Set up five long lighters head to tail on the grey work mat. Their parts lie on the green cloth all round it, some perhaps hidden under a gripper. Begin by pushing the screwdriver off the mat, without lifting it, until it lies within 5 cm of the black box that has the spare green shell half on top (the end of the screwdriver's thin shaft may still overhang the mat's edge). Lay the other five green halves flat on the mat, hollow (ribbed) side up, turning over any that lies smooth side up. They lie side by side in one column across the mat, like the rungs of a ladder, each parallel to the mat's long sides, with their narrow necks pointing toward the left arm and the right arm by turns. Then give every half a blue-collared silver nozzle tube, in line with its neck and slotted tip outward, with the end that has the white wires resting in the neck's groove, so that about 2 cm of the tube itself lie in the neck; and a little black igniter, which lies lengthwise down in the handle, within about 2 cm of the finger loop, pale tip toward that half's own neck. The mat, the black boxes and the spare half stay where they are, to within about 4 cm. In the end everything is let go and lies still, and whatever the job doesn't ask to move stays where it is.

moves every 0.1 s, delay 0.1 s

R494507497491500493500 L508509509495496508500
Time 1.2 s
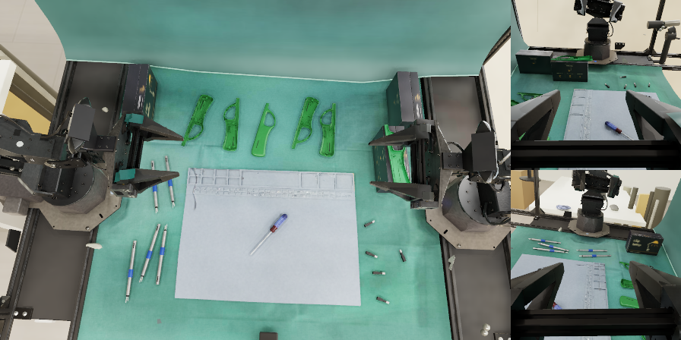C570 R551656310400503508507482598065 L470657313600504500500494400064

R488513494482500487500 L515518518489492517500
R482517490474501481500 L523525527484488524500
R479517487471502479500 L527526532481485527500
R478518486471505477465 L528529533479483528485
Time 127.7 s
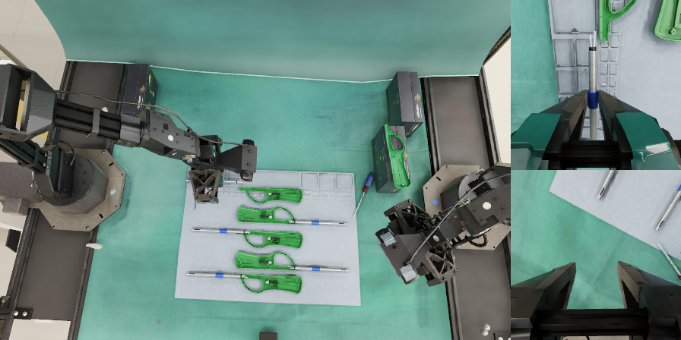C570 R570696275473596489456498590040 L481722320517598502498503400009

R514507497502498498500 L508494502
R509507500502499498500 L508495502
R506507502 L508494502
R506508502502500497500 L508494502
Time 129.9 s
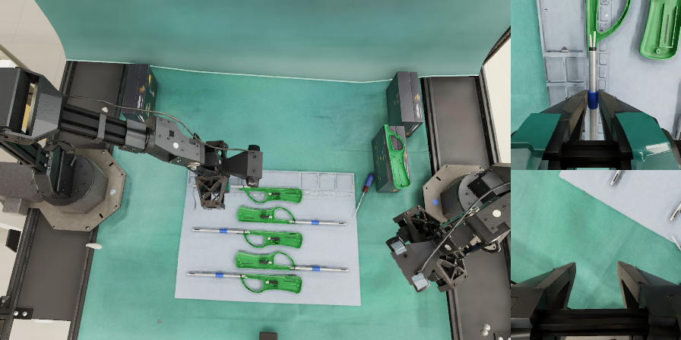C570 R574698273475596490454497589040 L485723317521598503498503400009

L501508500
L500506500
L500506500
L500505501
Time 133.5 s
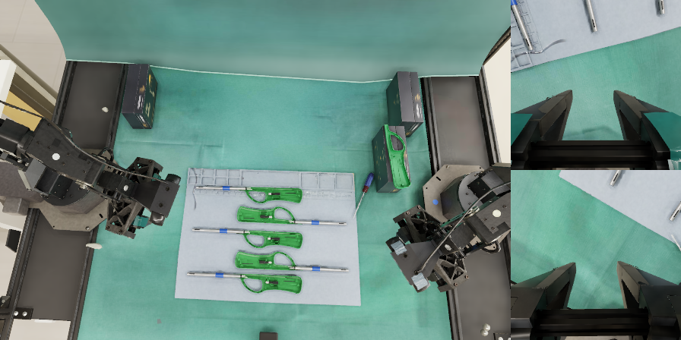C570 R574698273475596490454497589040 L450699296527596495472503404040

L493505499
L496505501
L497505501
L496505501
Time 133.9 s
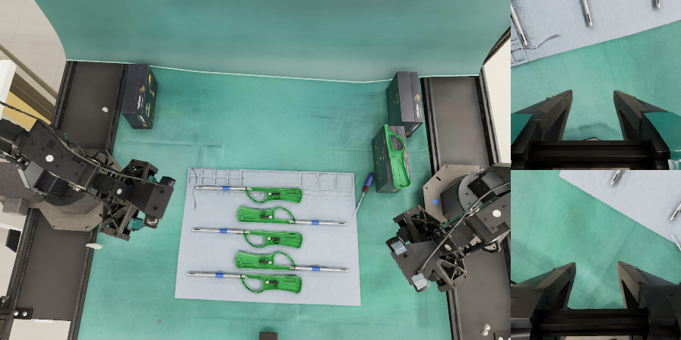C570 R574698273475596490454497589040 L448699295527596495472503404040

L497505501
L498504500
L498503501
hold
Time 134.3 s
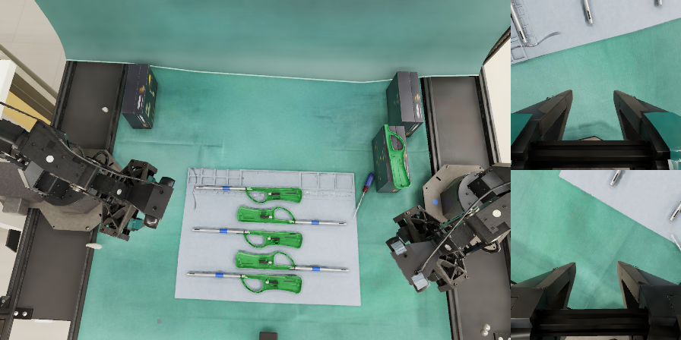C570 R574698273475596490454497589040 L448700295526596495472503404040

hold
hold
hold
hold
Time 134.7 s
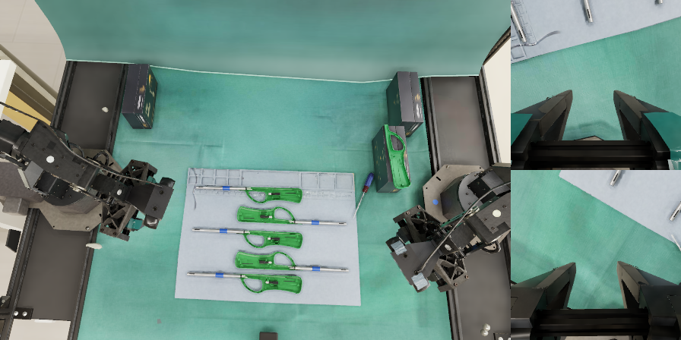C570 R574698273475596490454497589040 L447700295526597495472503404040

hold
hold
hold
hold
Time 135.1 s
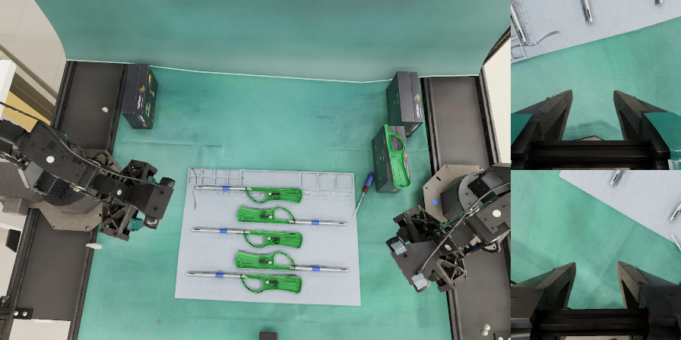C570 R574698273475596490454497589040 L447700295526597495472503404040

hold
hold
hold
hold
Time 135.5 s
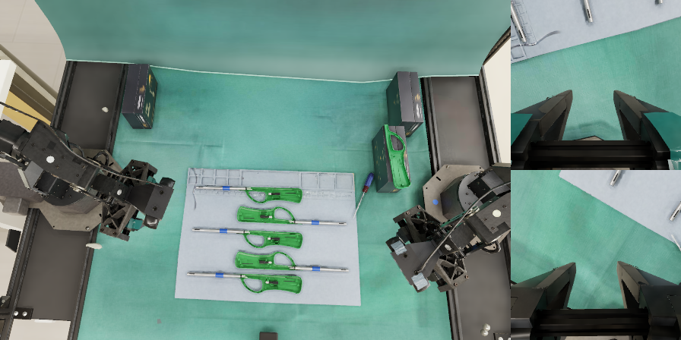C570 R574698273475596490454497589040 L447700295526597495472503404040

done
